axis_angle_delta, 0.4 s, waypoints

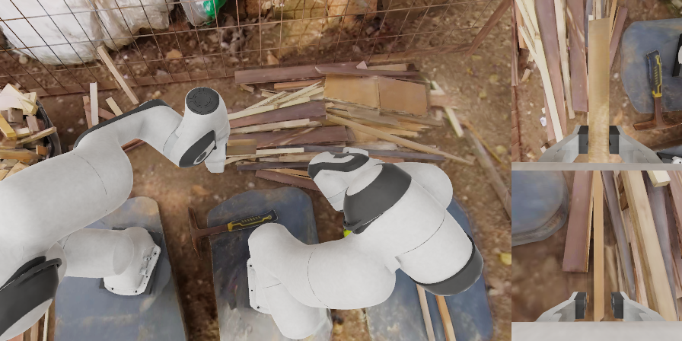R 329 -447 67, 15 10 -98, 99 -2 15, 28. L 344 -26 257, 0 1 -100, -99 -16 0, 20. Camera 80 -170 1098, 22 3 -97, 12 -99 0

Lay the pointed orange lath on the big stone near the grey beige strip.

right position: 0.6 0.7 -2.9; gripper: 2.8
left position: 0.0 0.0 0.0; rotation: -0.54 0.61 -0.58 0.1; gripper: 0.0
